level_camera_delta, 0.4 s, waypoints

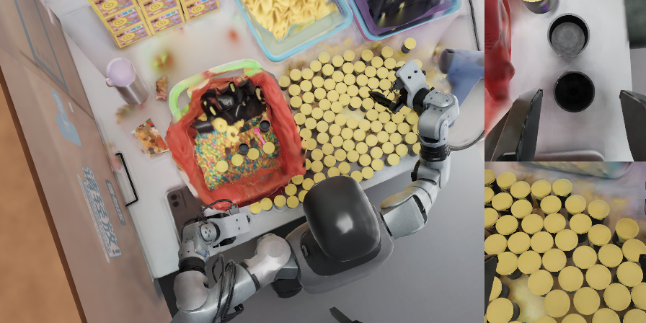R 346 1155 358, -56 62 55, 74 8 67, 82. L -31 1264 7, 43 90 10, 26 -2 -96, 45. Camera 1325, 0 99 14, 100 0 0

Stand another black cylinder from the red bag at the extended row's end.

R500500500 L488466504502525498501
